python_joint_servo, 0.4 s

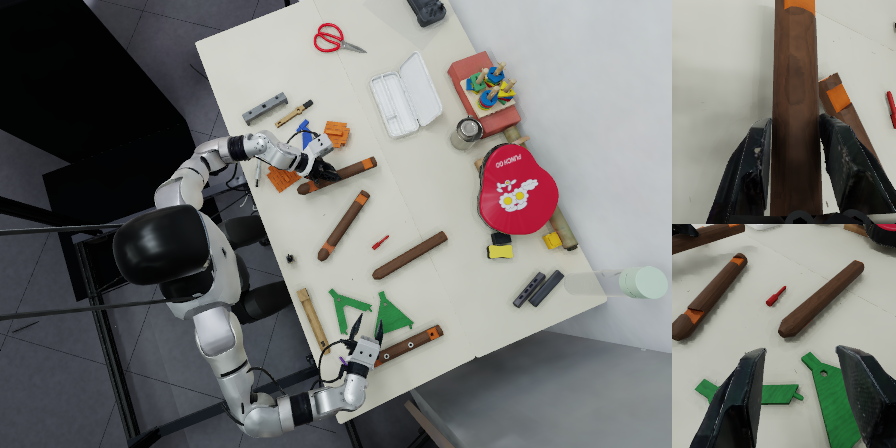R joints -3 -71 3 11 55 0 57, 294 -249 122, 59 71 -38, 77 -64 -1, 43. L joints -28 46 -8 -5 -102 45 36, 358 140 65, 70 -35 -62, 2 -86 51, 30. Camera 240 -160 1040, 7 17 -98, 93 -37 0
right.servo_j([-0.052, -1.248, 0.051, 0.188, 0.954, -0.003, 1.003])
right.gripper.move(0.043)
left.servo_j([-0.481, 0.795, -0.148, -0.083, -1.774, 0.792, 0.625])
left.gripper.move(0.030)

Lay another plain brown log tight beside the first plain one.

right.gripper.move(0.044)
left.servo_j([-0.200, 0.703, 0.008, -0.476, -1.837, 0.814, 0.842])
left.gripper.move(0.017)
